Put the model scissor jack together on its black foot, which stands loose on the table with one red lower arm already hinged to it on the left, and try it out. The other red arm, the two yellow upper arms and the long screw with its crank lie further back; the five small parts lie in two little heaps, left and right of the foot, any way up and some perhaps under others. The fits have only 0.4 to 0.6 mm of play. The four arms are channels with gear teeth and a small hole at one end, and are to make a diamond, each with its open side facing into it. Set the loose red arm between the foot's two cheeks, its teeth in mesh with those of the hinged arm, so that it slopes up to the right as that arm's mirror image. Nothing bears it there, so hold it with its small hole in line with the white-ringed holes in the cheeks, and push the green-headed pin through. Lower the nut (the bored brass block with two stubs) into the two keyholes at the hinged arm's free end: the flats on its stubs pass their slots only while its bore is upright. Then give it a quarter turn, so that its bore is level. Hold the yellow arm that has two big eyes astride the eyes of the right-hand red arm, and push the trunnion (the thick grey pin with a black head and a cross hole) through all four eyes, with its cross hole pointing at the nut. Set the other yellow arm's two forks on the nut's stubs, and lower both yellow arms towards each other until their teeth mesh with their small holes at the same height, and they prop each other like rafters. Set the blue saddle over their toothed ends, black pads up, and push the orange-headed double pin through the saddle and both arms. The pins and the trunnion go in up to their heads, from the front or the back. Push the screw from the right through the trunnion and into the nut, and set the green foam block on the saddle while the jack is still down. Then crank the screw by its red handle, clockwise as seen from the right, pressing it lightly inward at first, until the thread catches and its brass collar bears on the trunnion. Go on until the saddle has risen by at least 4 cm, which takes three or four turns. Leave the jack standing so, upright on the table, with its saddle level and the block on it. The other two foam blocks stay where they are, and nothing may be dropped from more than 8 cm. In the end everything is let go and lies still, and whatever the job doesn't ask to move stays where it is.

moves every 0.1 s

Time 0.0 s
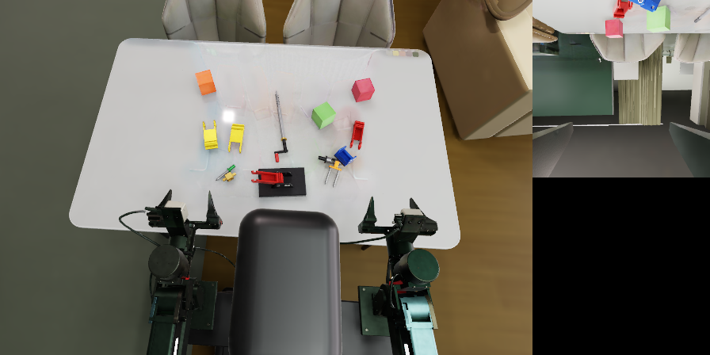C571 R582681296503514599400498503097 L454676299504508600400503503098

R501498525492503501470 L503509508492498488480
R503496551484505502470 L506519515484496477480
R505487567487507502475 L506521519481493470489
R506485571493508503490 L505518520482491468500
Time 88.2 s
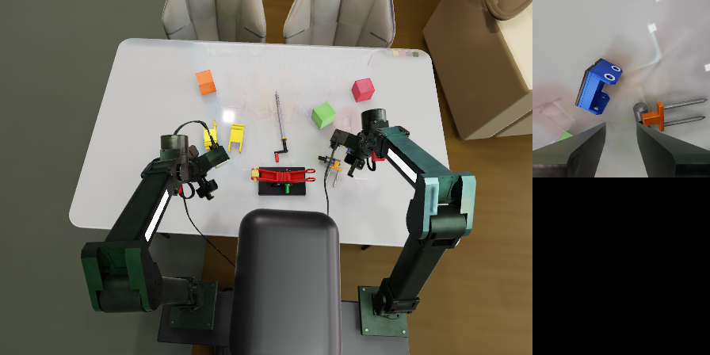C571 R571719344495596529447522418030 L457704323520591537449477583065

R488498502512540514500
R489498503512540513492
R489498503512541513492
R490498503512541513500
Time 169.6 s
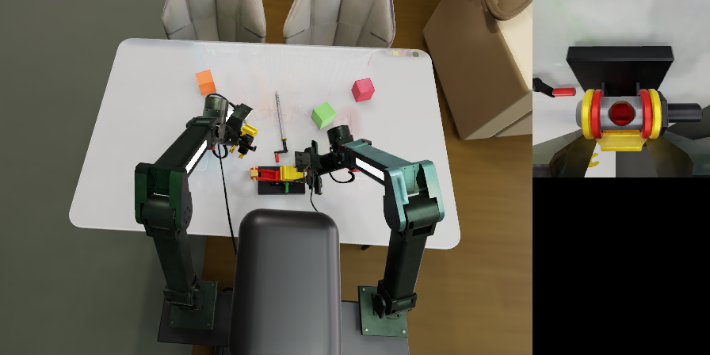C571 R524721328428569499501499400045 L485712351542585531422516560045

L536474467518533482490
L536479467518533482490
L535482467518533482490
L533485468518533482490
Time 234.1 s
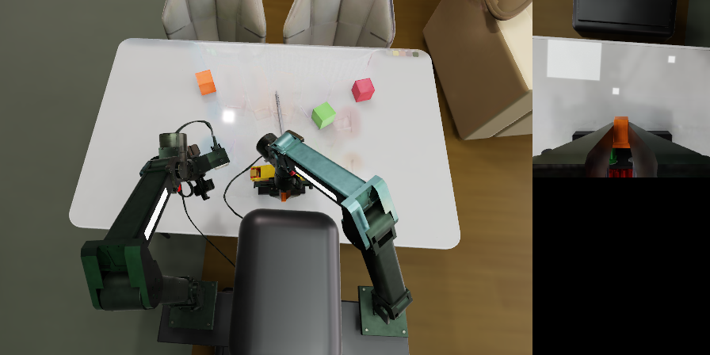C571 R515714304501597475400501498014 L456704324520591537460473588060

R501503523507500500500
R501504533511501501500
R500505535512500500500
R499504536513500500500
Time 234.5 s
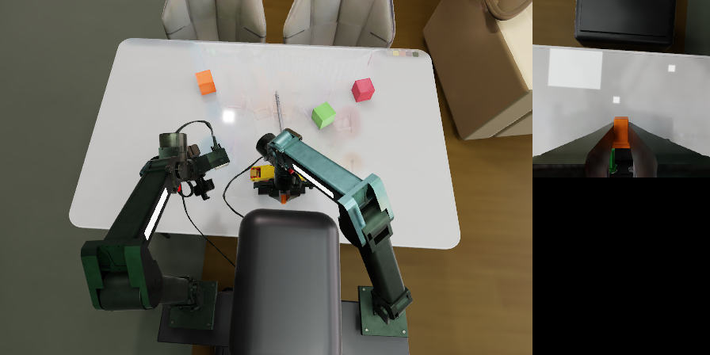C571 R515714303502596470400501499014 L456704324520591537460473588060

R499503537514500500500
R500502538514500501500
R500501540515500501500
R501501541515500501500
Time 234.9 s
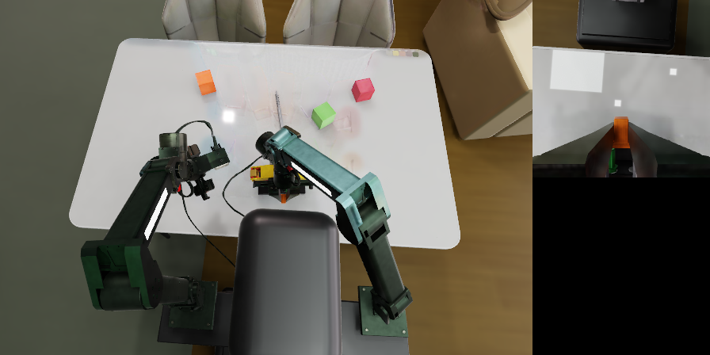C571 R515714303503595468400502498014 L456704324520591537460473588060

R502502543516500501500
R502504544517500501500
R501506545518500501500
R500506547518500501500
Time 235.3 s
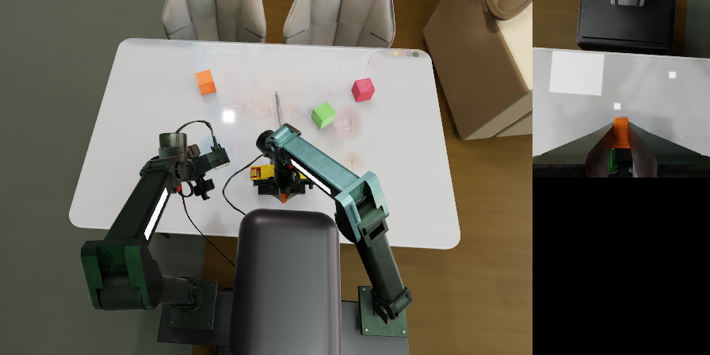C571 R515714304502594466400502498014 L456704324520591537460473588060

R498506549519500501500
R498504551519500501500
R498503553520500502500
R499503552522500503500
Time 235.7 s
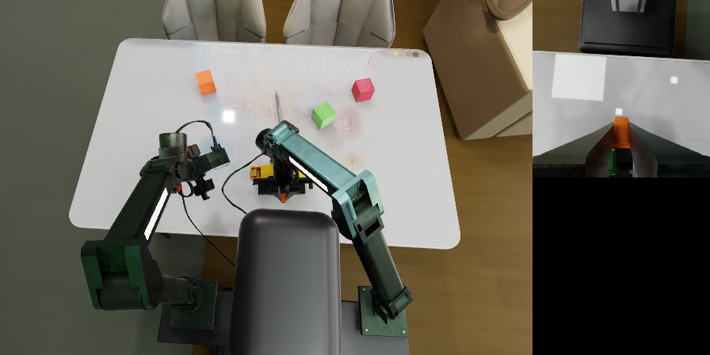C571 R515714304503593463400503499014 L456704324520591537460473588060

R501504552523500503500
R502503544519500501500
R503504536516500500500
R502503535516500500500
R501503535516500500500
R501503535516500500500
R501503535515500500500
R501502535515500500500
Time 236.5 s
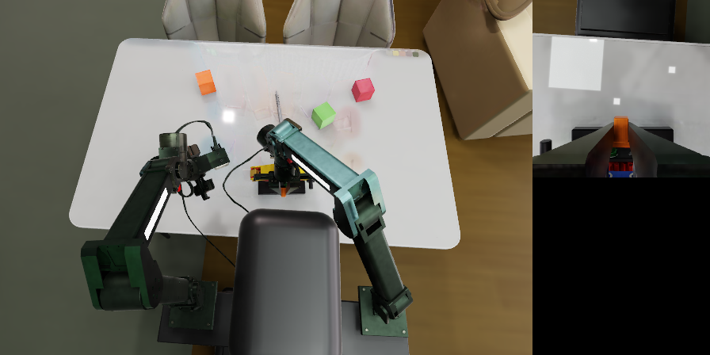C571 R515714309502595469400501499014 L456704324520591537460473588060

R501503535515500500500
R501503535516500501500
R500503533515500501500
R499502527513500501500
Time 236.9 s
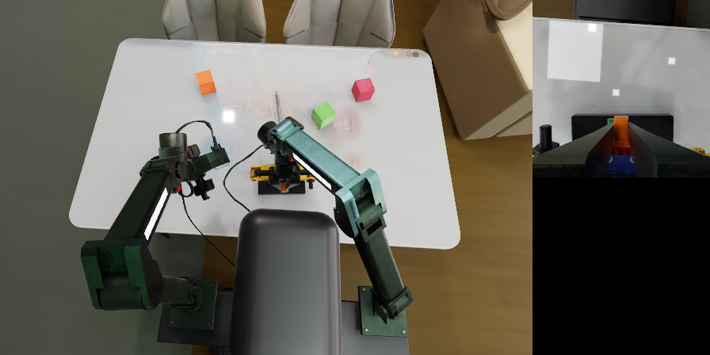C571 R515715313501597475400501498014 L456704324520591537460473588060

R499501517508500500500
R499501511505500500500
R499501505
R499501502
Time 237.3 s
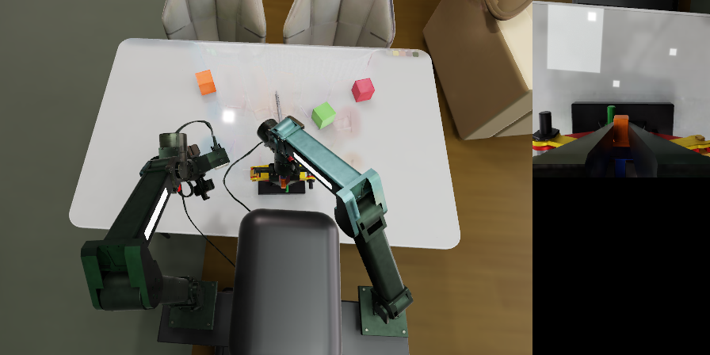C571 R515715316501598481400501498014 L456704324520591537460473588060

R499501503
R499501503
R499501502
R499501502
R499501502
R499501502
R499501502
R500501502
R499501502
R499501502501500500515
R500501502501500500515
R502501502501500499510
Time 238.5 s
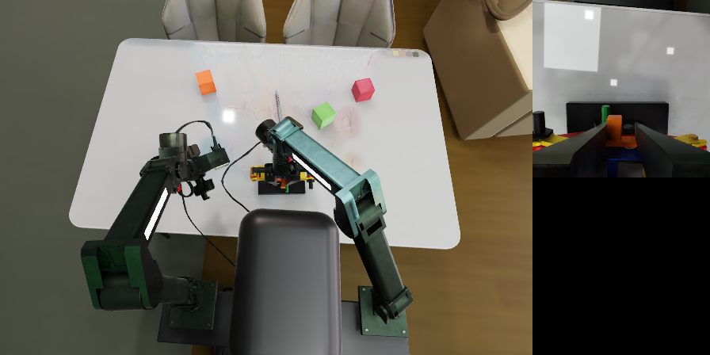C571 R513715316500598481400499498028 L456704324520591537460473588060

R506501502
R506501502
R506500502
R506501502
R506501502
R506500502
R506501502
R506501502
R506501502
R506501502
R506501502
R506501502
R506500502
R506501502
R506501502
R506501502
R506501502
R506486504
R506471507
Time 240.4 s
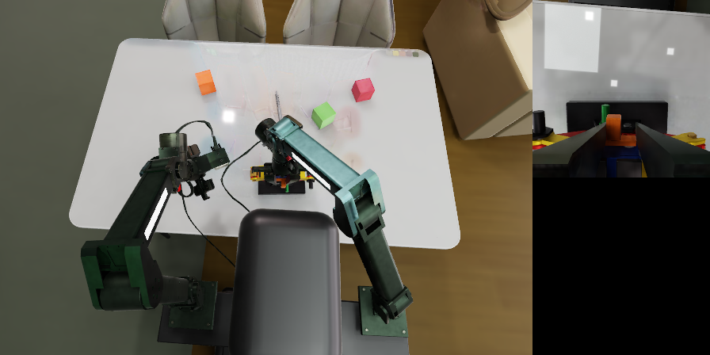C571 R513713317500598481400500498029 L456704324520591537460473588060

R507460522507499499500
R508457533513498499500
R512474541515497498500
R512491530508497497500
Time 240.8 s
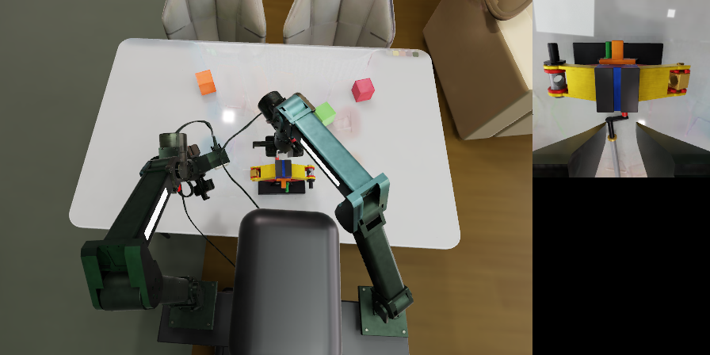C571 R514699334497600503400497497029 L456704324520591537460473588060

R507503520503496497500
R504503507500497497500
R503507507501497499500
R503514513502496499500
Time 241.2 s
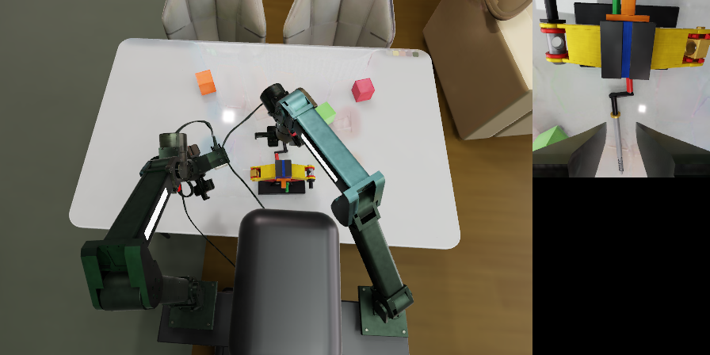C571 R515701344499599514400500494029 L456704324520591537460473588060

R504520520504496500500
R504516510501497499500
R501520506500497499500
R500528505499497498500
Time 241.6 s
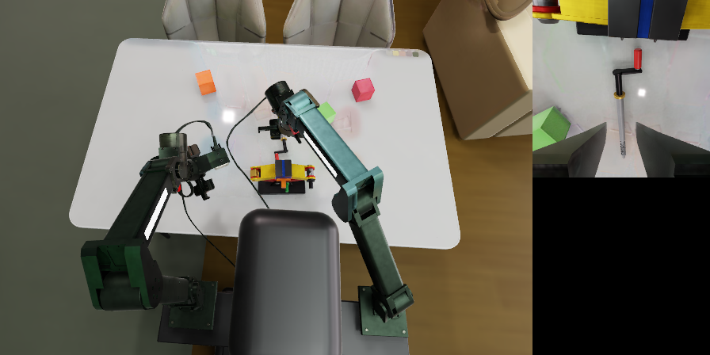C571 R517708356498597526400500492029 L456704324520591537460473588060

R500535507499497498500
R501528502498497499500
R501524498498497499500
R499522494497497500500
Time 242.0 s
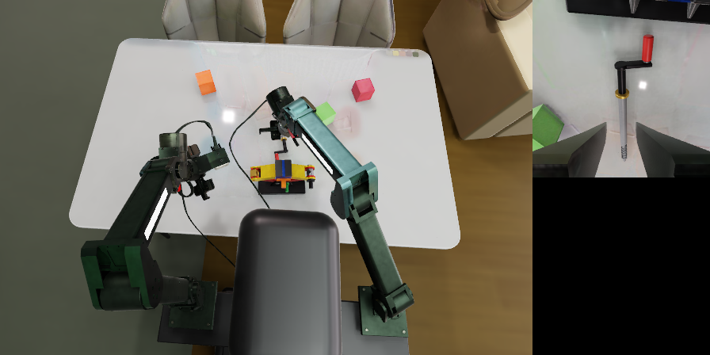C571 R517717362499595531400502491029 L456704324520591537460473588060

R498522492497498500500
R498520491496498500500
R499516491496498499500
R499514489495498499500
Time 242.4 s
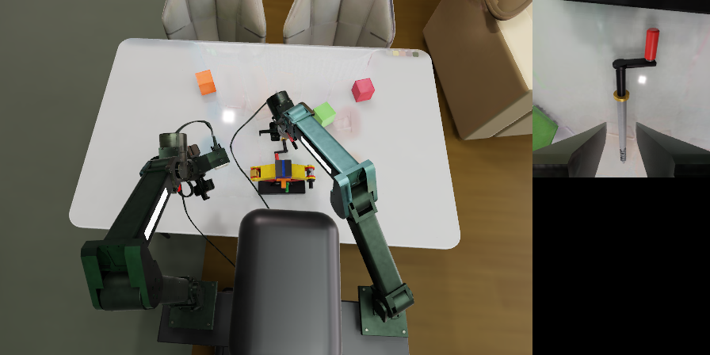C571 R517722364498594535401502490029 L456704324520591537460473588060

R500515487495498499500
R500515487494498499500
R500513488494498499500
R499511489495498500500
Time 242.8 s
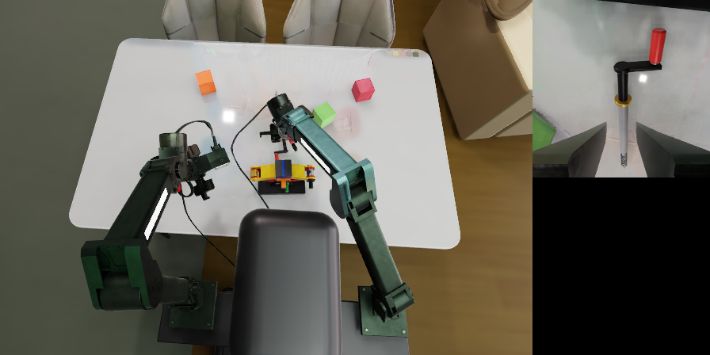C571 R517725365498593536401502490029 L456704324520591537460473588060

R499510487495498500500
R498508485494498499500
R498505485493498499500
R498503485493498500500
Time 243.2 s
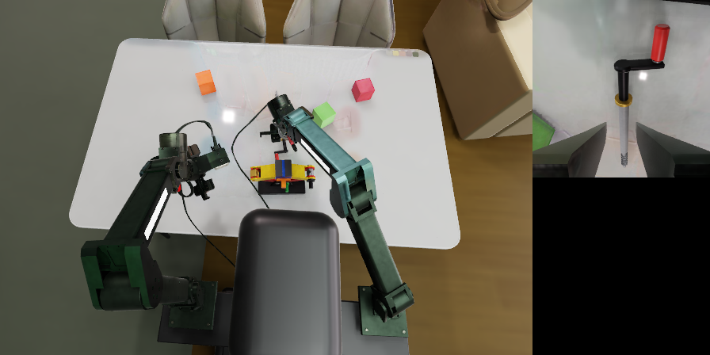C571 R517726366498593537401502490029 L456704324520591537460473588060

R499506483493498499500
R499507482492498499500
R498503486494498500500
R497500492497499501500
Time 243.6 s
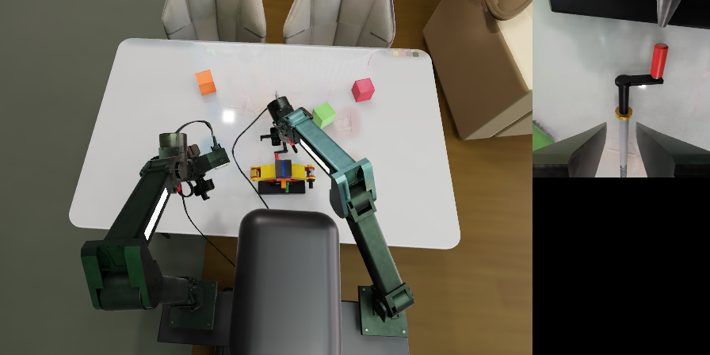C571 R518728363499595532401503489029 L456704324520591537460473588060

R498499497
hold
hold
hold
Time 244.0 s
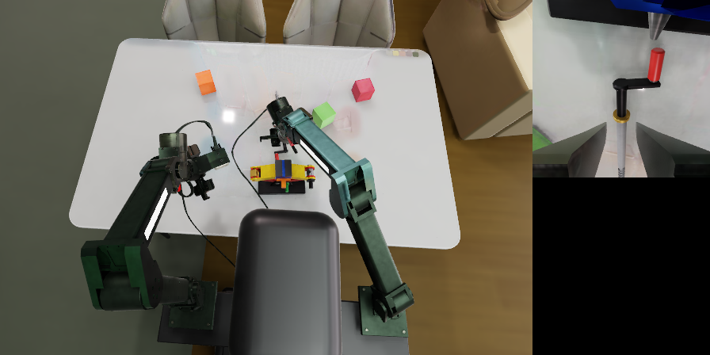C571 R517728362498595531401502488029 L456704324520591537460473588060

hold
hold
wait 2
R518492485500503503500 L516508502499507489500
R536484471501507505500 L531515504497515478500
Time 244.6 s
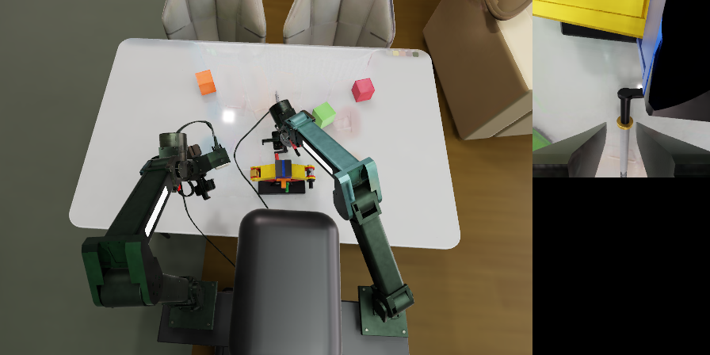C571 R521726357498596529401501489029 L459706324528590535462477590060

R546477468503509508500 L541518504497519471500
R546477471504510509500 L543516505498520470500
R544480468503510509500 L543515505498521470500
R544480467503510508500 L543515504498521470500
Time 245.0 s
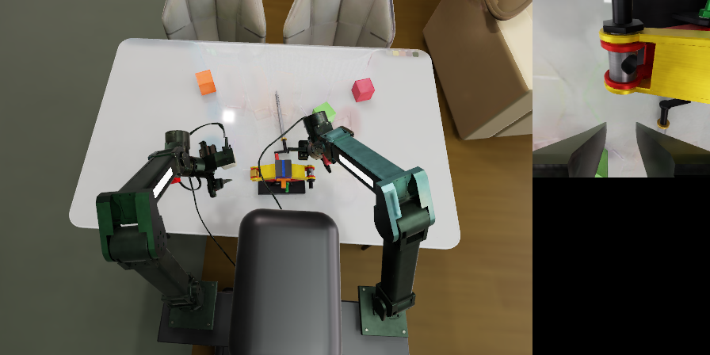C571 R539717343492594532400492501029 L474713327565573520479493597060

R544479467503510508500 L542514501497520470505
R545480466502509508500 L543515499496520469505
R545480465502509508500 L528508497498513480500
R546480464502509508500 L513501495499506490500
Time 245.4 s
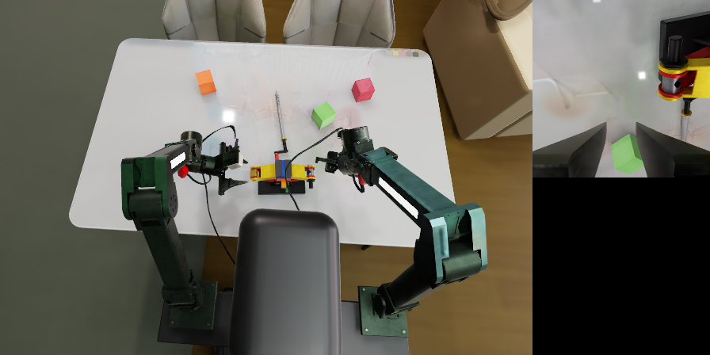C571 R557709329487592536403481514029 L486718327586551503497500600065

R545480464502508507500 L503496498500502497500
R545480464502508507500 L501499498
R527489476500504504500 L501501496
R509498490 L501501496
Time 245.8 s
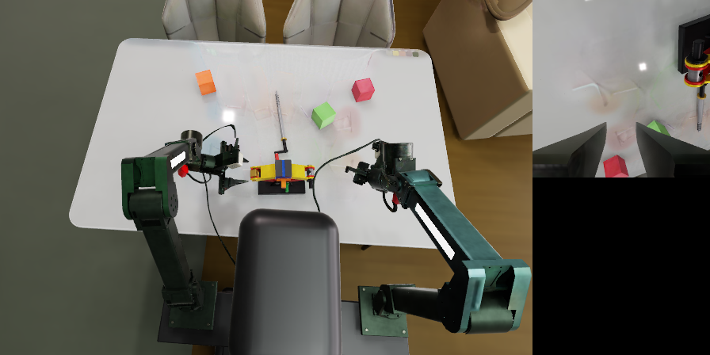C571 R571702319485591540406475523029 L487717327586550502498499600065

R498503497 L500500497
R499502498
R500502498
R500502498
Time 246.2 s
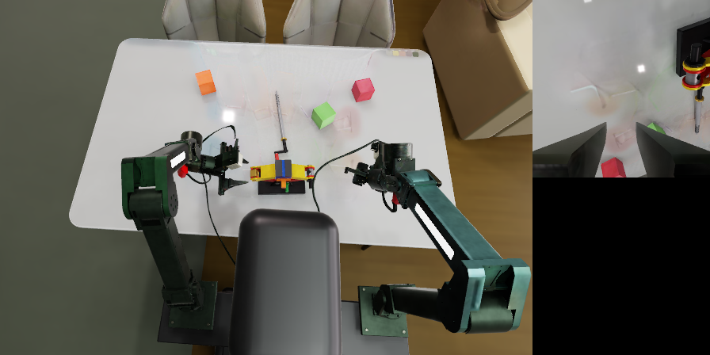C571 R571703319484591539406474522029 L487717327587550501498500600065

R500502499
hold
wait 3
L505503500
L509506500
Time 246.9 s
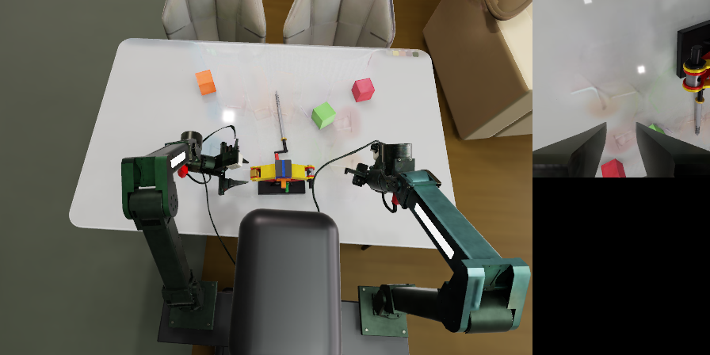C571 R571703318484591539406474522029 L487718327587550502498500600065

L508505501
L508504501
L508504501
L508504500
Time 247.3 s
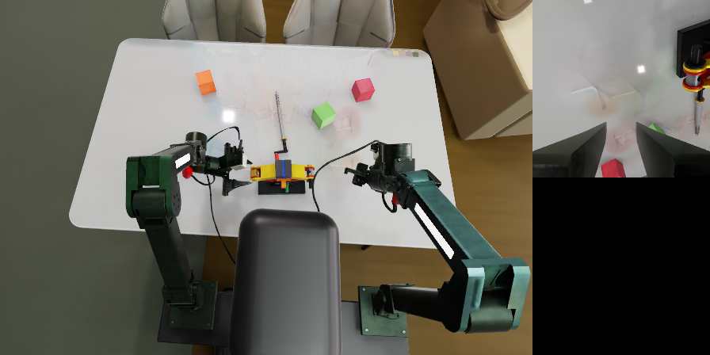C571 R571703318484591539406474522029 L490720327587550502498500600065

L508504501
L508504501
L508504501
L506504501
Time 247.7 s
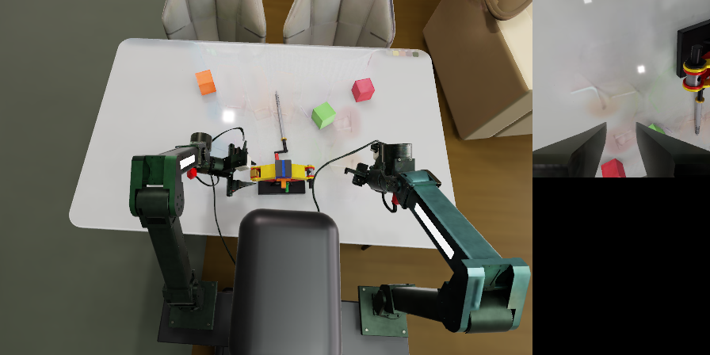C571 R571703318484591539406474522029 L493721327587549501499500600065

L503502501
hold
hold
hold
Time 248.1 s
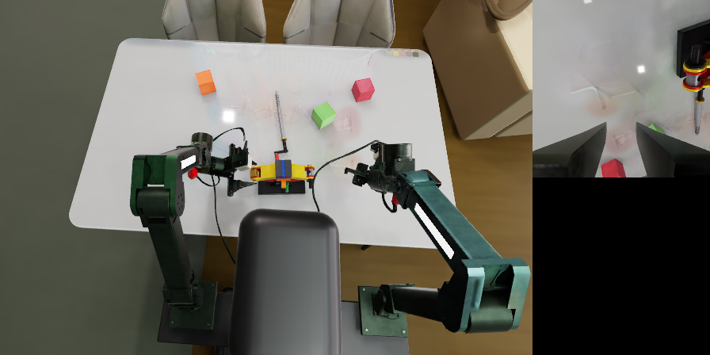C571 R571703318484591539406474522029 L493721327587549501499500600065

L501501500500499500460
L501500500500499500460
L500499500500500500460
L500499500500500500460
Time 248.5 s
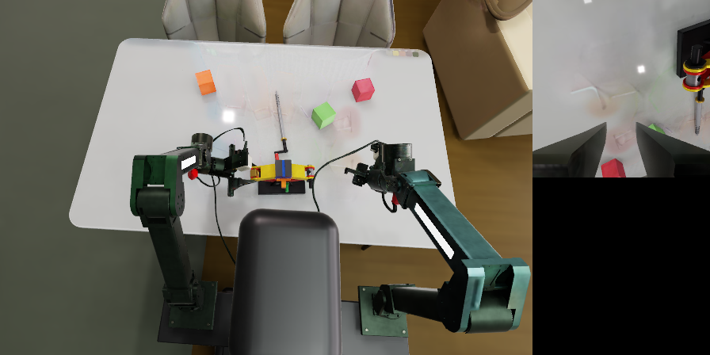C571 R571703318484591539406474522029 L493722327587549502498500600050

L500499500500500500460
L500500500500500500460
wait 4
L500500500500500506490
L500500500500500512490
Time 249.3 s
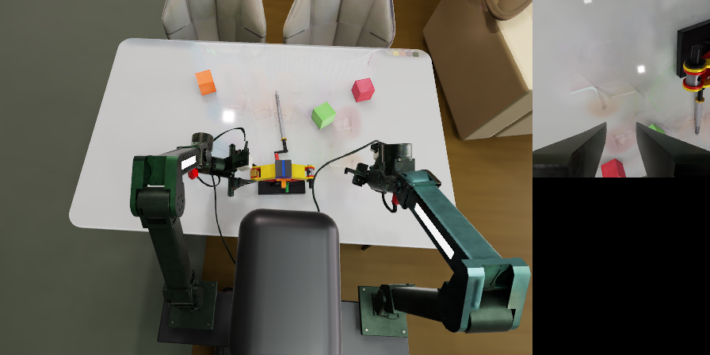C571 R571703318484591539406474522029 L493722327585553502498500600050

L499501500499499517490
L499501500499499517490
L499501501499500517490
L499501501499500517490
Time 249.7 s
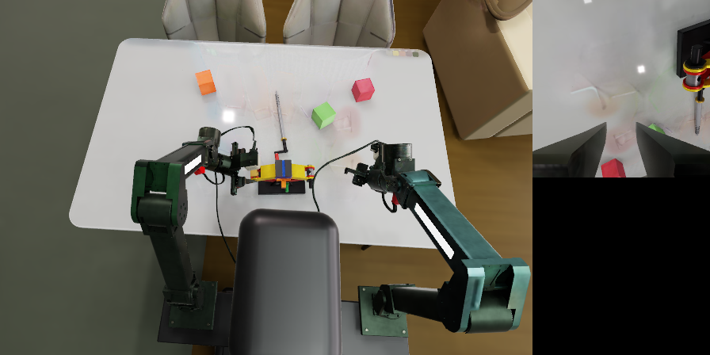C571 R571703318484591539406474522029 L493722327571570501498500600050

L498501501500500517490
L498500501500499517490
L499500501500499511490
L499500501500499505490
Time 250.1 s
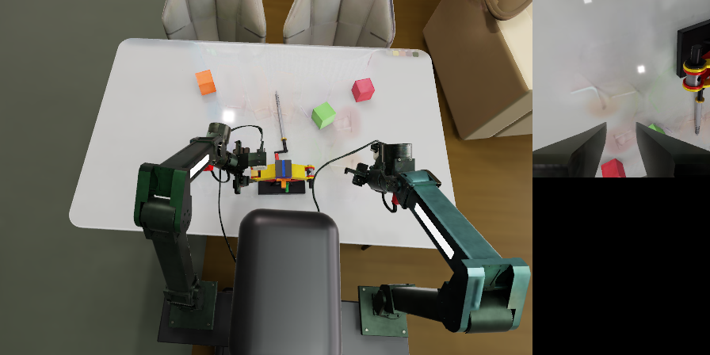C571 R571703318484591539406474522029 L492722327558581501498500600050

hold
hold
L499500501500500501515
L499500501500500501515
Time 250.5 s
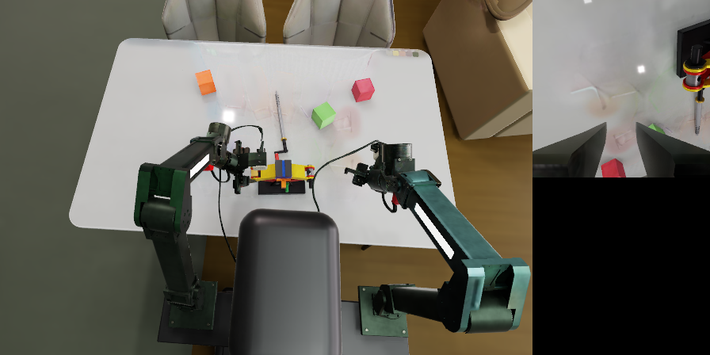C571 R571703318484591539406474522029 L492722327558581501498500600056

L499500501500500501513
hold
hold
hold
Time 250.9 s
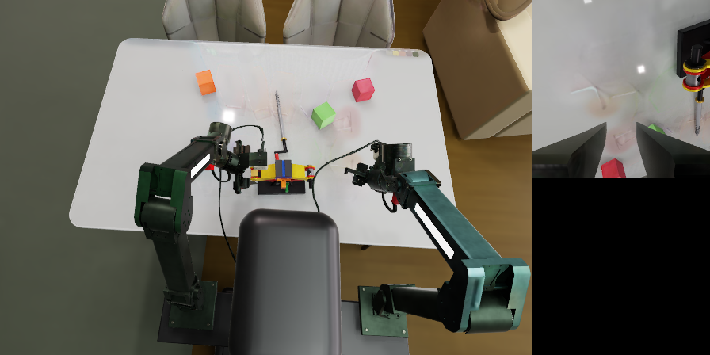C571 R571703318484591539406474522029 L493722327558582501498500600063

hold
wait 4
R482497514502496497500 L491489499
R465493527503493494500 L483477499
R454493537505492493500 L467470498505495505500
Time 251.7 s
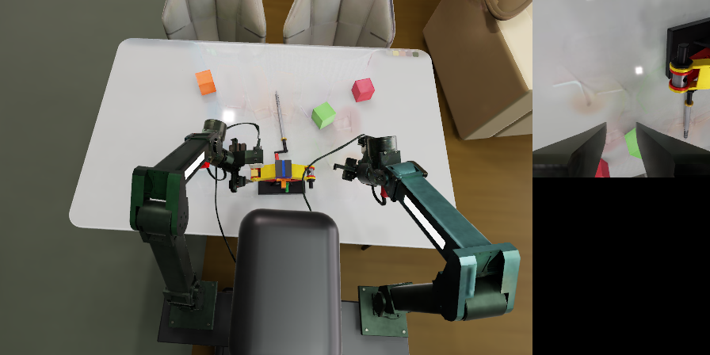C571 R562702324485591539403478513029 L488717327557582502496500600063

R457496538505494493500 L457472496509492510500
R458502537503495493500 L447477494512487516500
R458504537503495493500 L442481495514484519500
R458509536503495493500 L440481496516483521500
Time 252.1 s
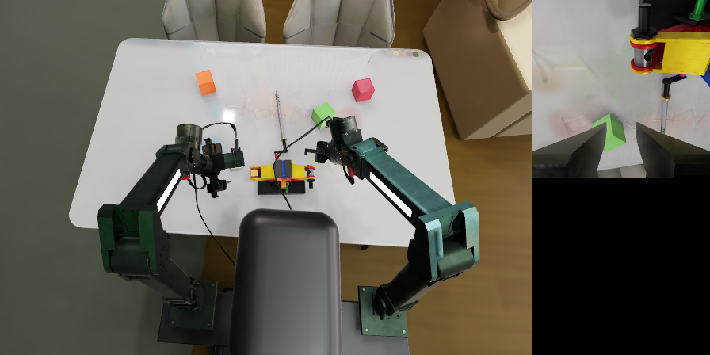C571 R545703339489590542401486504029 L469708324537590523483483597063

R459513534503495493500 L439481498517482521500
R460518533502496494500 L462487500511489513500
R461522533502496494500 L484494503505495506500
R464529531502495493500 L498499503
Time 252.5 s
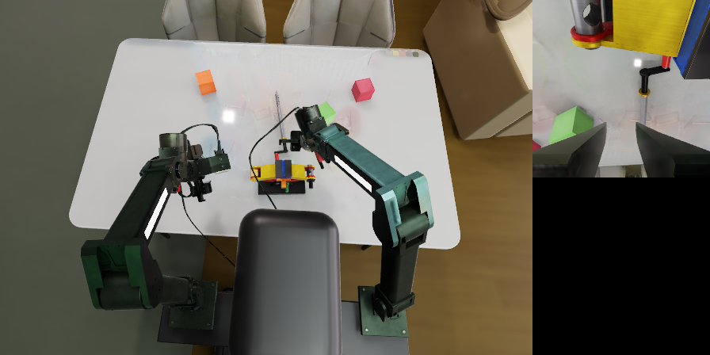C571 R529711352492589544400492496029 L456704323520591536475469592063

R466535528503495493500 L500499502
R470541525503494493500 L500499502
R473544523503494493500 L501499502
R485528515502496495500 L500499502
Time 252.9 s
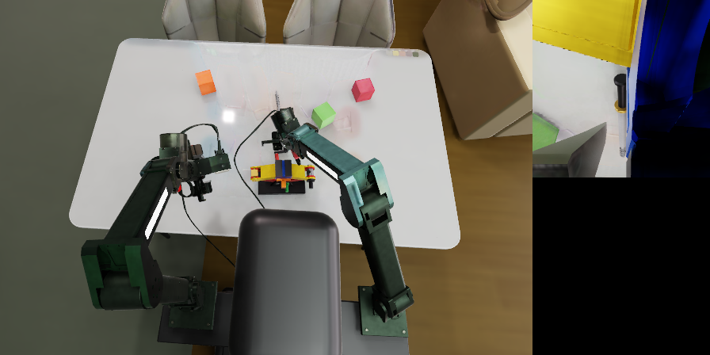C571 R517726360495589546401500488029 L456704324520591537475469592063

R496510506502499497500
R501497504
R500497503
R500498502
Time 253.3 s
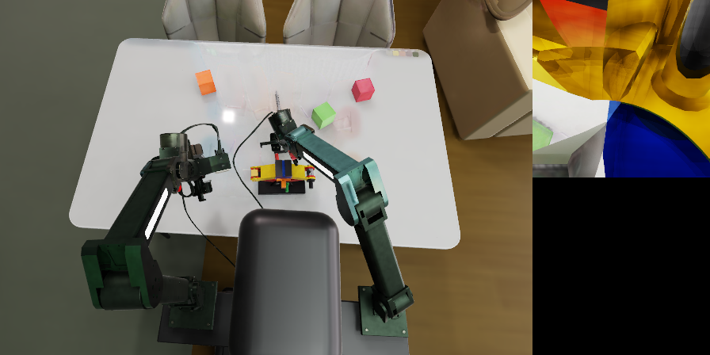C571 R517728361496588547401502487029 L456704324520591537475468591063

R500498502
R500498502
R500498501
hold
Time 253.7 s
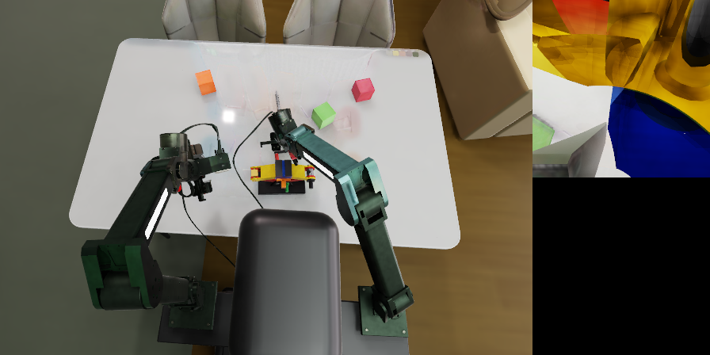C571 R517728362496588547401502487029 L456704324520591537475468591063

hold
R499508502
R499515503
R500519503
R501519501
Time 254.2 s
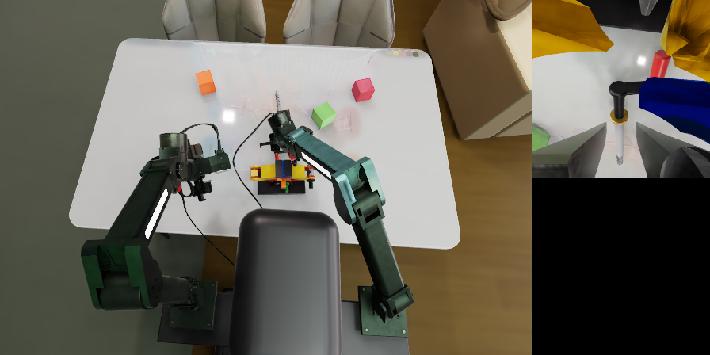C571 R517731363496588548401502488029 L456704324520591537475468591063

R500513501
R500510502
R501510502
R501512501
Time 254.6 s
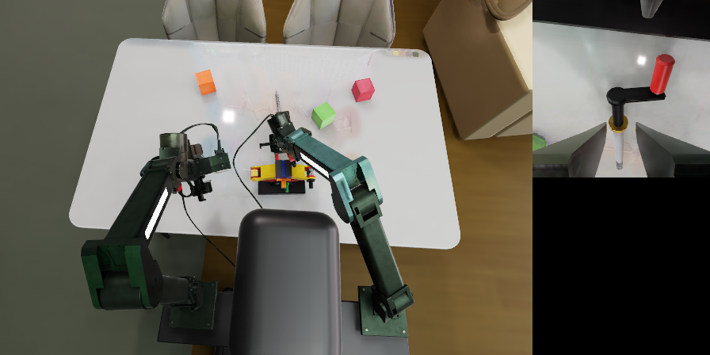C571 R516734363496588548401502488029 L456704324520591537475468591063

R501513500
R501512501
R501509501
R501506500
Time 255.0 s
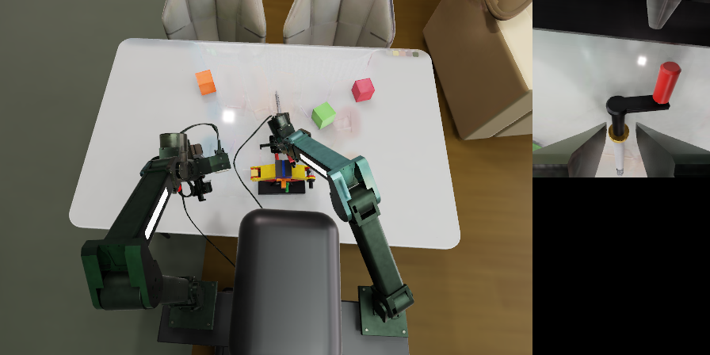C571 R516736364496588548401502488029 L456704324520591537475468591063

R501505499
R501505499
R501505499
R501504499
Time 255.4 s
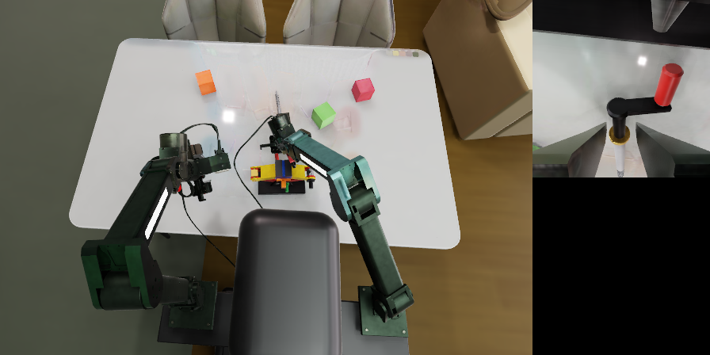C571 R517737364496588548401502488029 L456704324520591537475468591063

R500502499
hold
hold
R500501499500500500471
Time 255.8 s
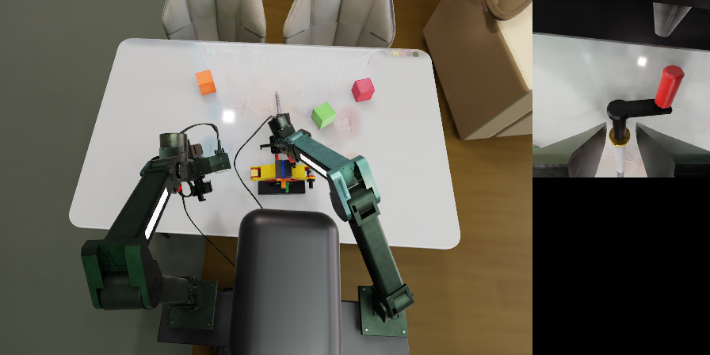C571 R517737364496588548401502488023 L456704324520591537475468591063

R500501499500500500471
R500500500500500500484
R500501499500500500489
R500500499500500500489
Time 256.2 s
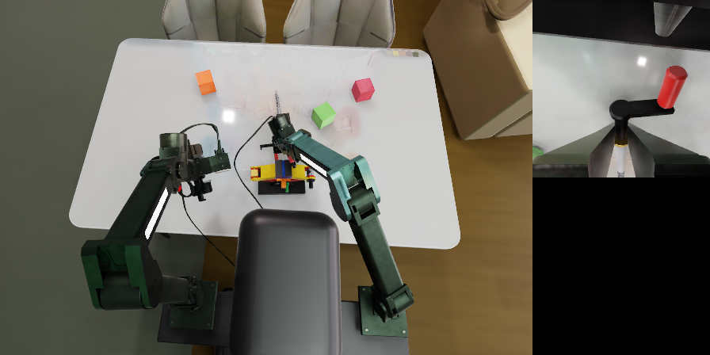C571 R517737364496588548401502488012 L456704324520591537475468591063

R500500499500500500489
hold
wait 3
R502486499499499500490
R504471500499497500490
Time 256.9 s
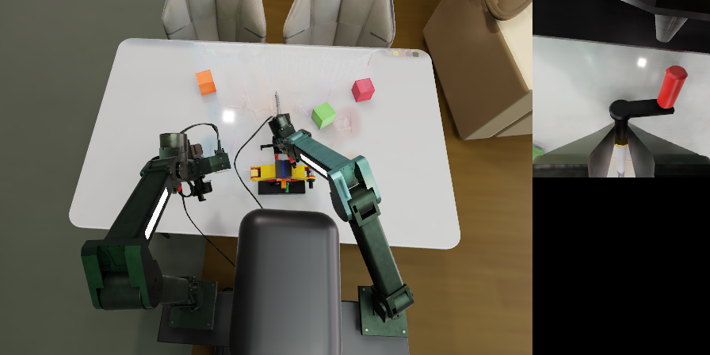C571 R517736363496589546401502487012 L456704324520591537475468591063

R520466503502485500490
R537469509505474500490
R553479508506469500490
R558485503507468499490
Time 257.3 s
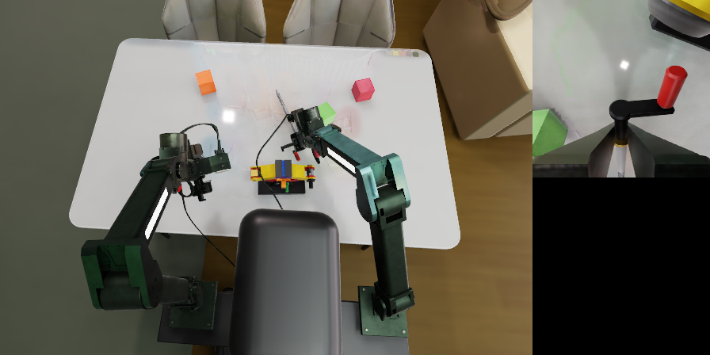C571 R534729362484588544408503460012 L456704324520591537475468591063

R531488501506478500490
R505489504505488501490
R488490504504494502490
R490491504503497503490
